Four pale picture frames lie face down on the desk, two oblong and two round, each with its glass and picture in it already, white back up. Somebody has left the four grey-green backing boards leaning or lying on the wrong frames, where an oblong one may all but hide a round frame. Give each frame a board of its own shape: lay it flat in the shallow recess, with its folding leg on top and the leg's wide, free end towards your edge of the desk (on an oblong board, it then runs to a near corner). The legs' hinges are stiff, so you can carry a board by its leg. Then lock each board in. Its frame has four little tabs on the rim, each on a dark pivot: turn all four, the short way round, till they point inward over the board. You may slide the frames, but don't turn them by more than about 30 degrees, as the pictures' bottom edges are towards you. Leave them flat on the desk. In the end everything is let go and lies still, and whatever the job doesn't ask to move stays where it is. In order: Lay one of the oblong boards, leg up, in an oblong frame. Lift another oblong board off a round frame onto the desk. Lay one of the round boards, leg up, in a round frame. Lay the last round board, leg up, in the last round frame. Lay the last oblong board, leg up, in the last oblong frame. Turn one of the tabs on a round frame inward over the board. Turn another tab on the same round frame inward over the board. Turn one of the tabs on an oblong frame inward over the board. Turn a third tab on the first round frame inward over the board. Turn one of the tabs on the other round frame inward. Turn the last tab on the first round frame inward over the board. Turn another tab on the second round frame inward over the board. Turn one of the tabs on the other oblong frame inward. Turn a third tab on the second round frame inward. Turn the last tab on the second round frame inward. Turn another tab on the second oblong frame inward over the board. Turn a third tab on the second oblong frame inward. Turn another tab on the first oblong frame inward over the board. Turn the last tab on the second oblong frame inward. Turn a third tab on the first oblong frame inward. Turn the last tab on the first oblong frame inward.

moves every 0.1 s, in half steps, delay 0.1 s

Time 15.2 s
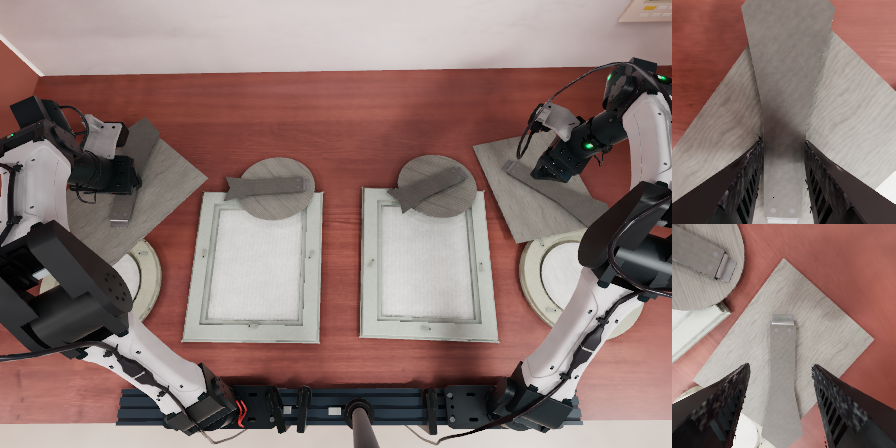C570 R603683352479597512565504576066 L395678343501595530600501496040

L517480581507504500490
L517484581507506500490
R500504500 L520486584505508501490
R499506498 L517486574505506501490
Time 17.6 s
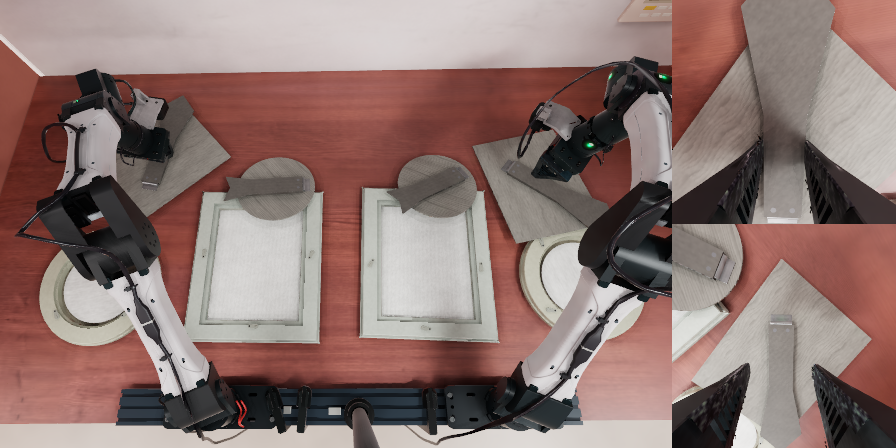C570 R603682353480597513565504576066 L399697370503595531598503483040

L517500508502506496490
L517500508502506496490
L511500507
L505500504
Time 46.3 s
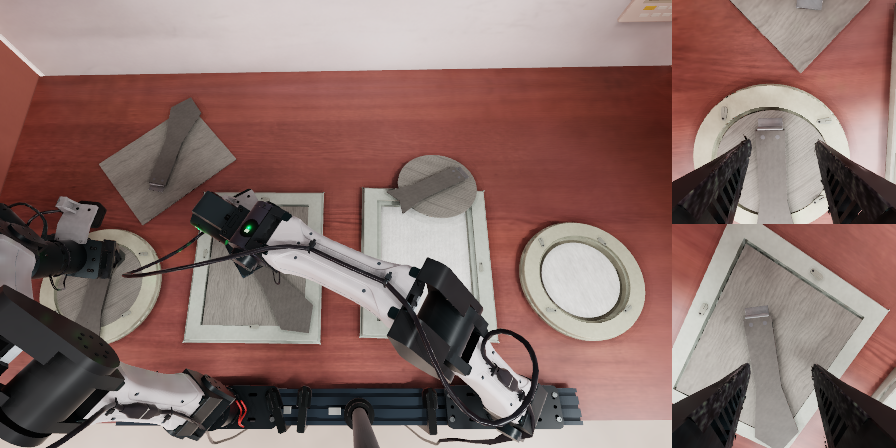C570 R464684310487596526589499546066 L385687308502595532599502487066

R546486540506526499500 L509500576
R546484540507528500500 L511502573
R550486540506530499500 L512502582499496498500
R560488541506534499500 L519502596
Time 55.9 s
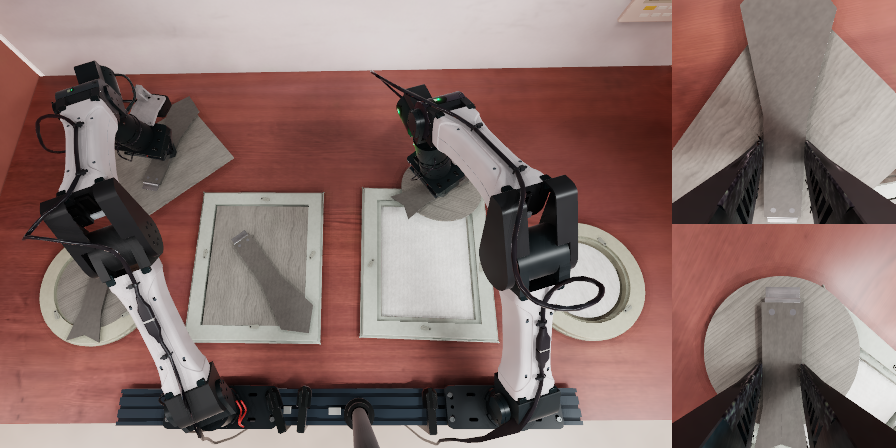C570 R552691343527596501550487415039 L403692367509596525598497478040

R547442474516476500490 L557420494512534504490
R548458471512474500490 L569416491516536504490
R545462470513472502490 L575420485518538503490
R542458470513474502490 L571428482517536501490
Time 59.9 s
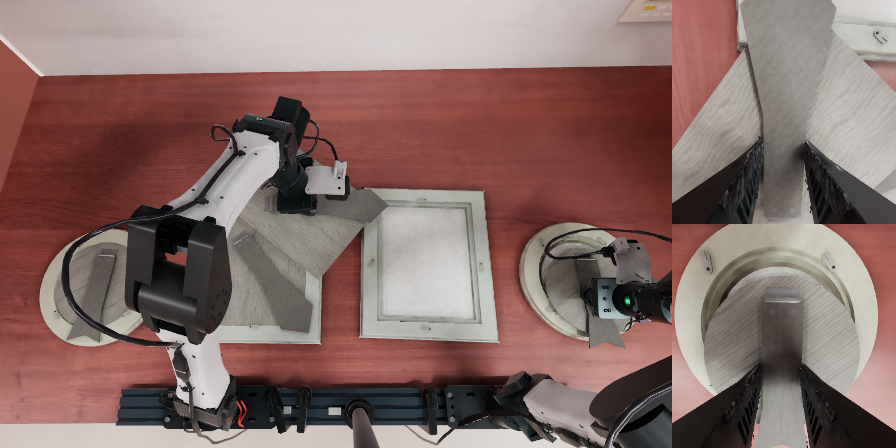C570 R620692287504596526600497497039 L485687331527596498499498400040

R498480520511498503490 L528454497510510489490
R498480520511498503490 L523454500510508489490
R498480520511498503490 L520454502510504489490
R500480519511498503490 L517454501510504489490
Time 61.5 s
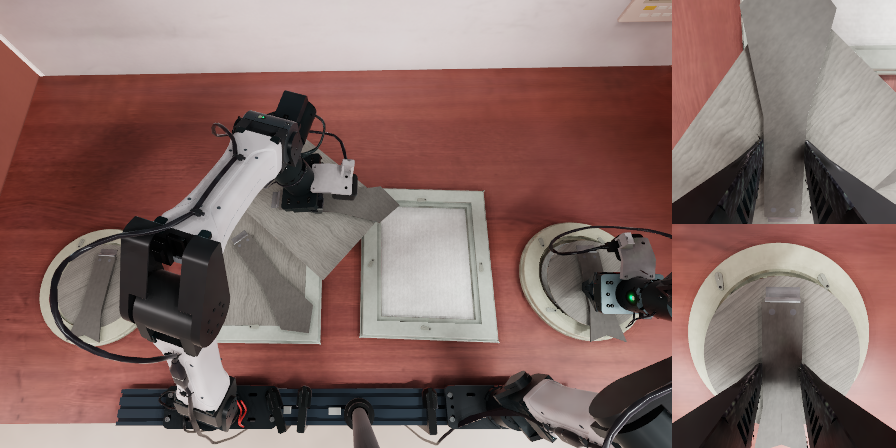C570 R620689290502595531600499498039 L489681331531595501494503400040

L497504499
L497504499
L500504500
L500504500
L498504501
L498504501
L498504501
L498504501
L500504500
L500504500
L527504486500512500490
L554504474500524500490
L563504469500530500490
L569504467500534500490
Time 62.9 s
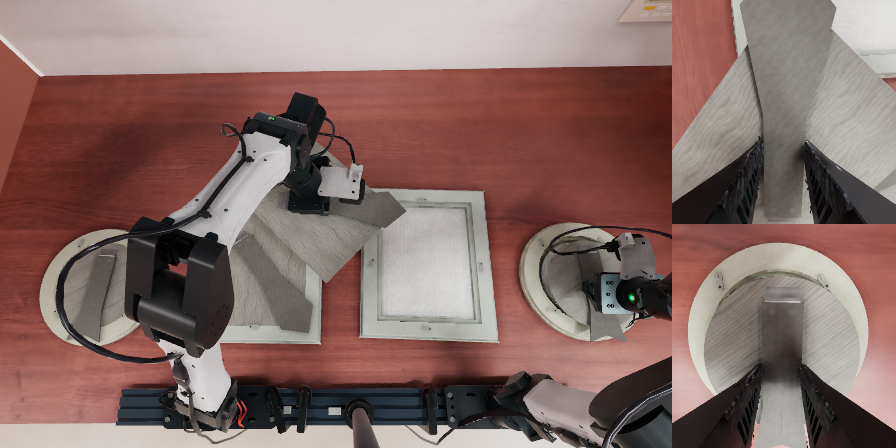C570 R620689290502595531600498498039 L494680328531595499486503401040

L569504467500534500490
L566504469502532499490
L569504467502534499490
L571502466502534499490
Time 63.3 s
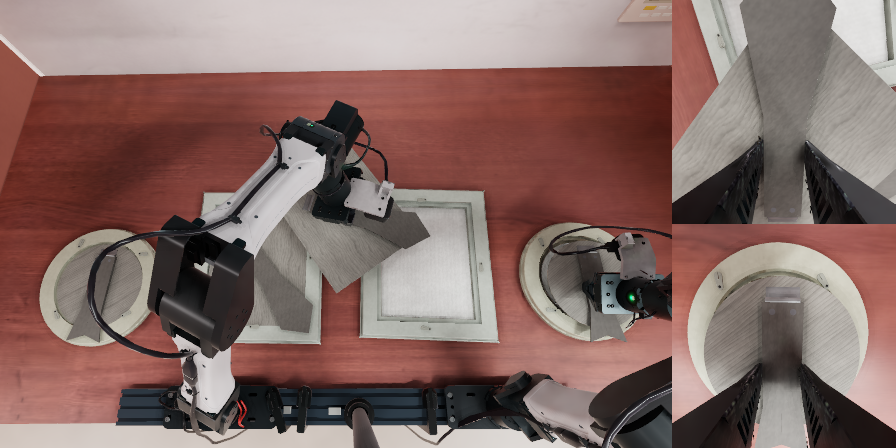C570 R620689290502595531600498498039 L506681323530595493468503405040

L566502469502532499490
L568502466502534499490
L571504466502534499490
L566504469501532497490
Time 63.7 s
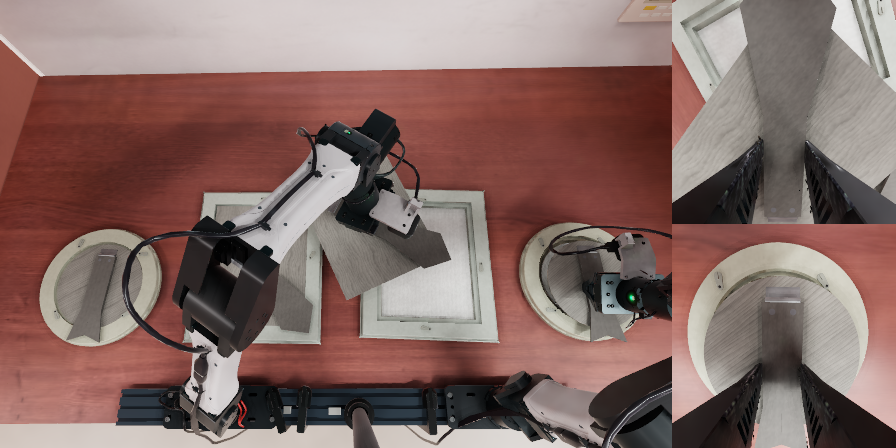C570 R620689290502595531600498498039 L517680318528595489451504413040

L568506466499534498490
L570504465499534498490
L567504468501532497490
L565510468501534497490
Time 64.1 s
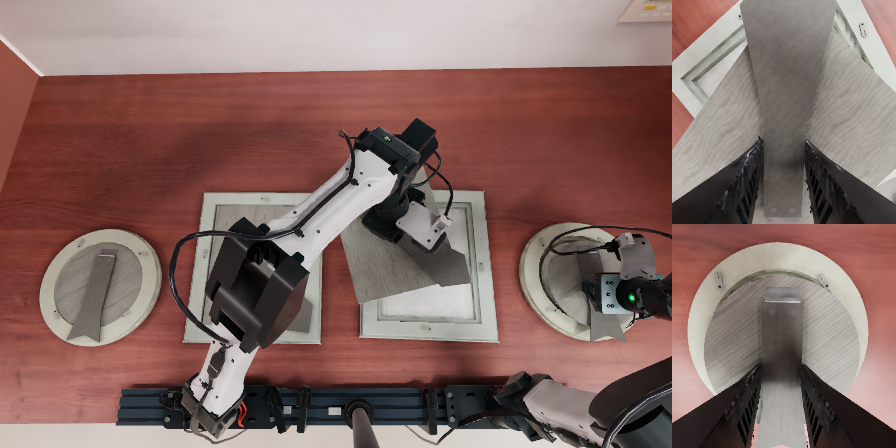C570 R620689290502595531600498498040 L529681313526595485436505423040

L558514472499532498490
L553518475499530498490
L539518479499522498490
L523522484497516499490
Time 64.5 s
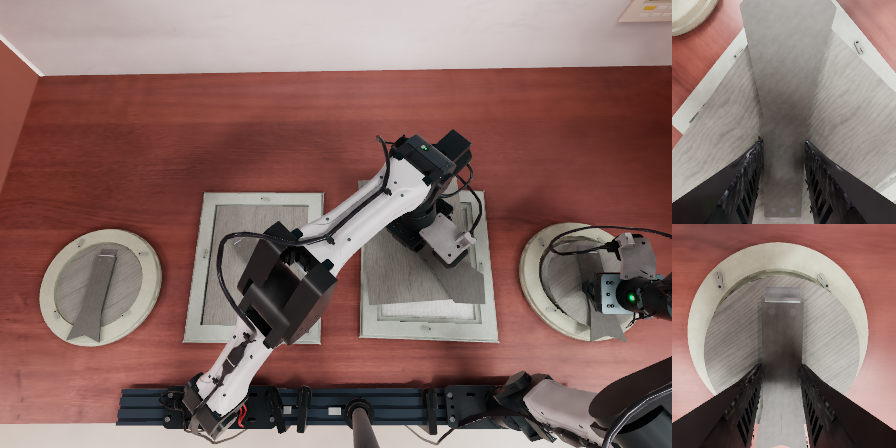C570 R620689290502595531600498498040 L539682309523595481425505435040

L513526490497510499490
L509528492496508500490
L507528489494506501490
L508526490496506500490
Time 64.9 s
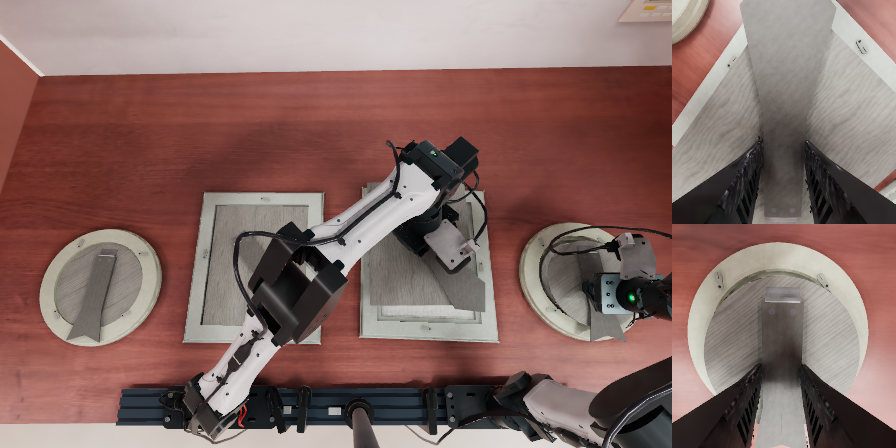C570 R620689290502595531600498498040 L540685308521595479421504439040

L508522490496506500490
L508520493
L506522494496502500490
L505518492
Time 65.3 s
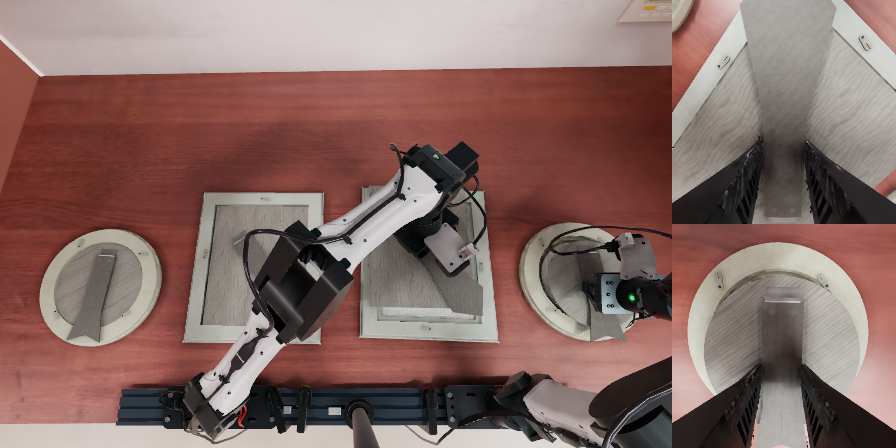C570 R620689290502595531600498498040 L541688307520595477420502440040

L506514494
L506510494
L506508494
L506508494
L506510494
L504508495
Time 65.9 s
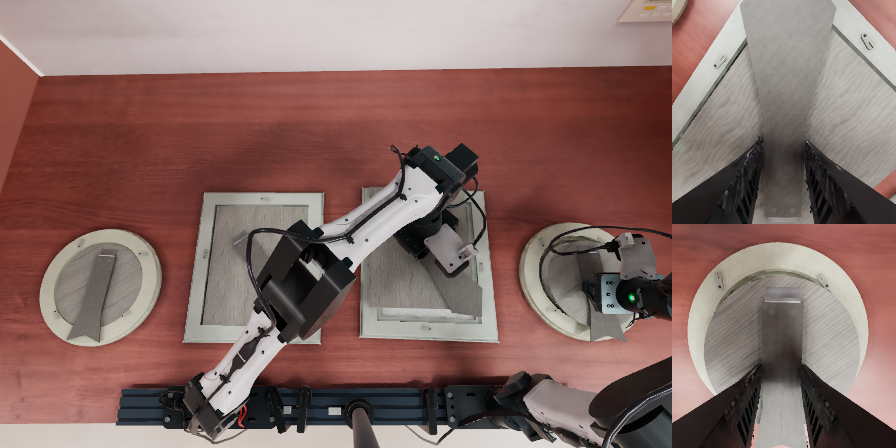C570 R620689290502595531600498498040 L541689307519595477420502440040

L501506495
L498504497
L498504497
L496504498
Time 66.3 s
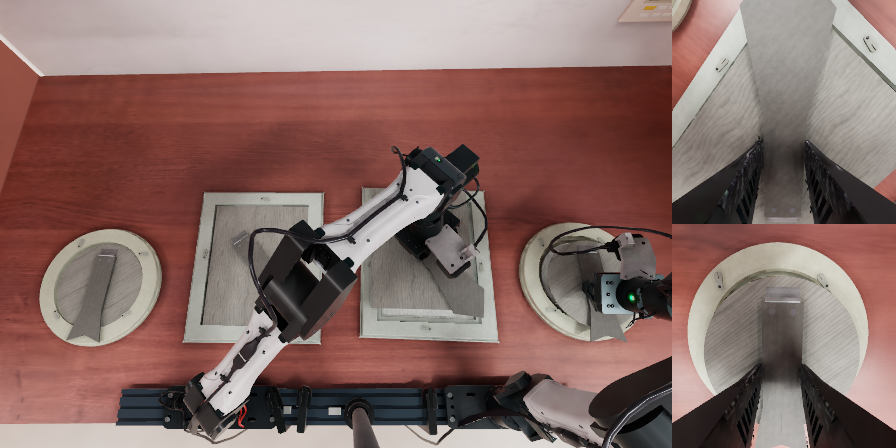C570 R620689290502595531600498498040 L542690306520595476420502441040

L496504498
L496504498
L496504498
L497502499
L499502498
hold
R498500513503500498490 L506502494
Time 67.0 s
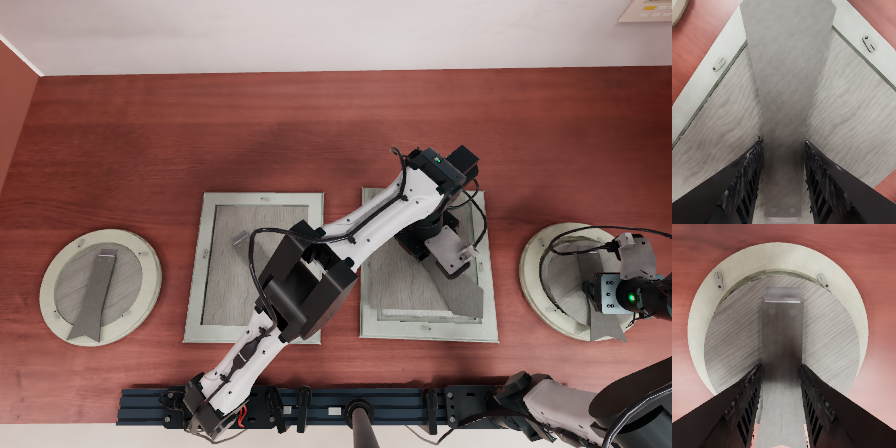C570 R620689290502595531600498498040 L541690306520595476420502441040

R498500524507500496490 L511502491502500499490
R497502523505502497490 L512502493
R498506520 L512502488
R498510513503504498490 L513500490503498501490
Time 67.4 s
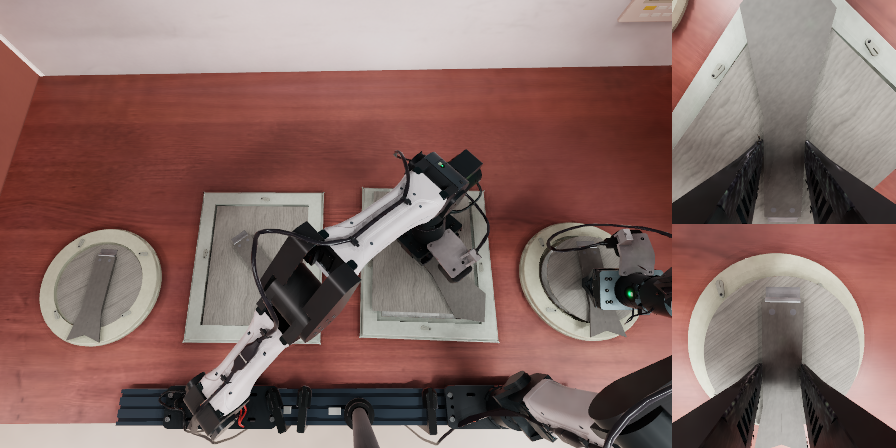C570 R621689292504594533600497499040 L543691305520595476419502442040

R500514512 L514502489
R497518507 L513502487503498501490
R492522502 L509502492
R490522499 L506504494
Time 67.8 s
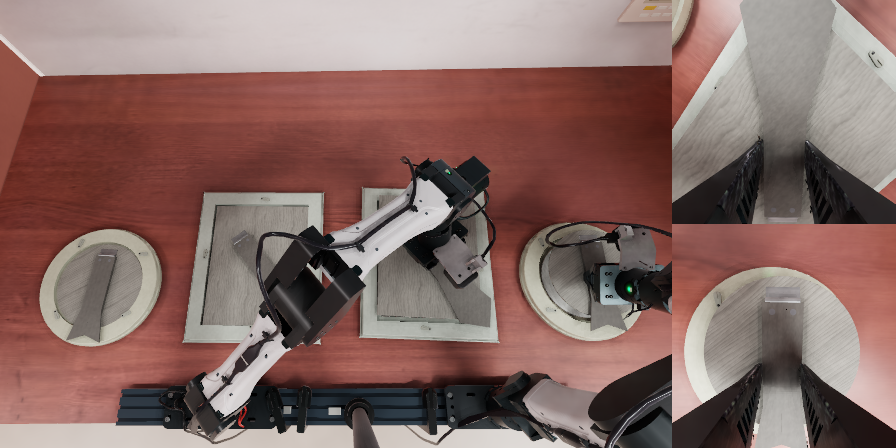C570 R622688295507593535600494498040 L545692302520595476418503443040

R491522496 L506506499
R490524495 L503504501
R490522495
R490524495
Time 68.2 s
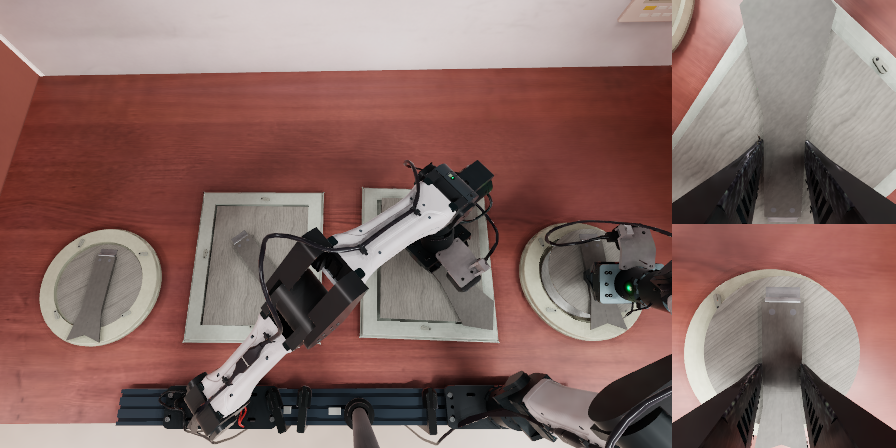C570 R622688295507593536600493498040 L547692302521595477418504442040

R489522493 L498502504
R491518494 L498502504
R496508498 L497502502
hold
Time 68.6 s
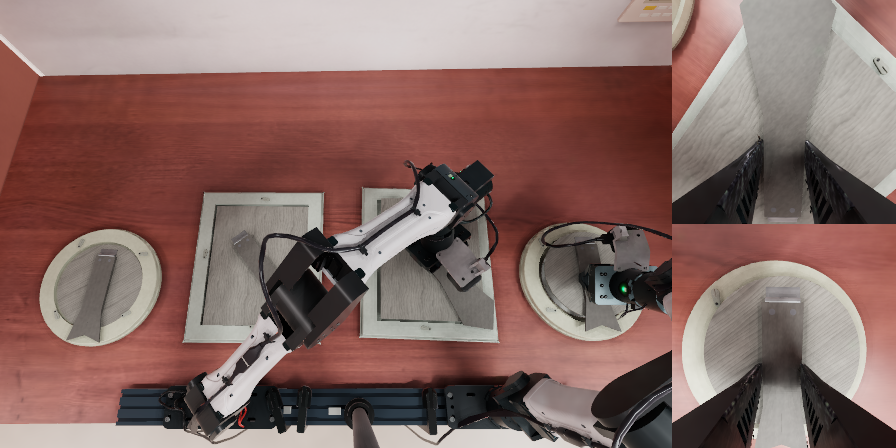C570 R621691295505594534600495497040 L547693302521595477419504442040

hold
hold
hold
hold
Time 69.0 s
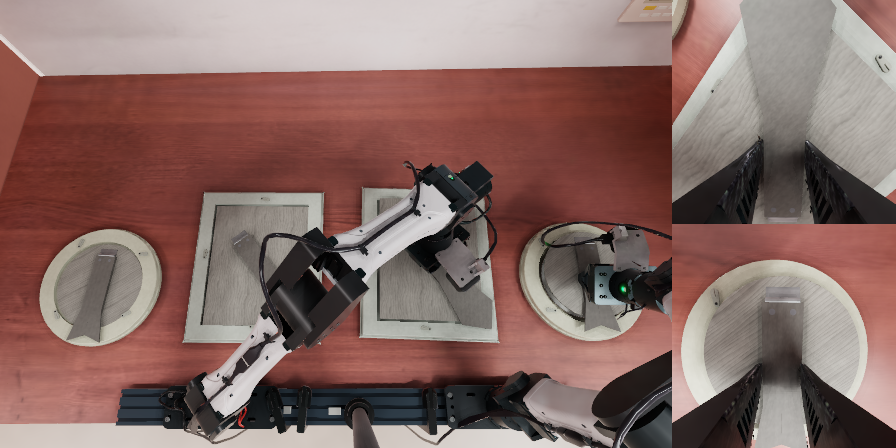C570 R621691295505594534600496497040 L546693302520595478419503441040

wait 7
R501500502 L502498499
R504500502502498499490 L503500498
R504502502 L502502499
R501502502 L499506498
R499506498499500503490 L497508499
R496506498 L497508499498500501490
